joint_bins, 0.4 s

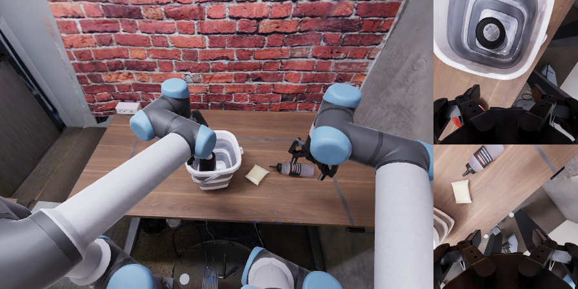R joints -204 -116 115 -89 -91 18, 332 -257 321, -1 -1 -100, -67 -74 1, 85. L joints -210 -99 111 -101 -90 33, 426 158 271, -1 0 -100, -89 -45 1, 85. Camera -98 22 906, 67 2 -74, 3 -100 0

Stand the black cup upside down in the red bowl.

128 128 128 128 128 128 255 122 167 103 113 128 164 255
